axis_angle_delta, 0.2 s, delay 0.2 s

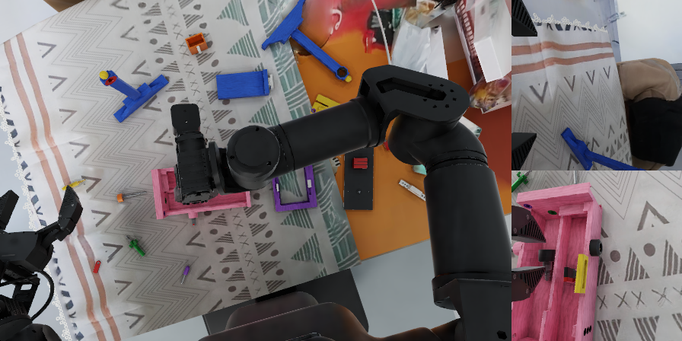R 252 84 59, -21 27 -94, -19 -96 -23, 31. L 369 356 122, 78 -18 -60, -23 -97 -2, 108. Camera 271 -55 808, -1 -1 -100, -31 -95 1

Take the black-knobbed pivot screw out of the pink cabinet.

right position: -0.5 0.6 -2.4; rotation: -0.46 0.19 -0.87 0.3; gripper: 3.1
